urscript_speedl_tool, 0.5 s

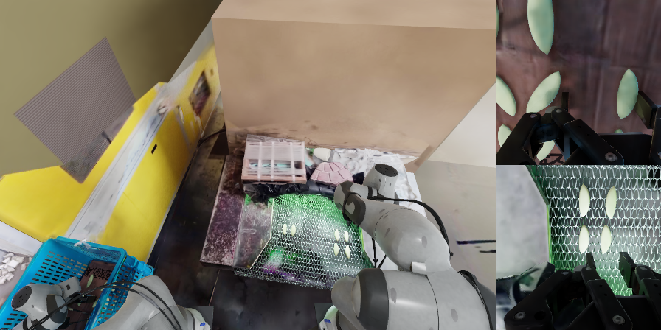R 416 961 429, -1 100 -8, -98 0 18, 32. L -776 1224 199, 3 99 15, -99 1 12, 71. Camera 1129, -2 79 62, 100 3 0

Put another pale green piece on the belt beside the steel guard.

speedl(in_tool([0.000, 0.000, 0.000, 0.00, 0.00, 0.00]), a=5) # right
rq_move(163) # right
speedl(in_tool([0.001, -0.001, -0.007, 0.00, 0.00, -0.01]), a=5) # left
rq_move(103) # left
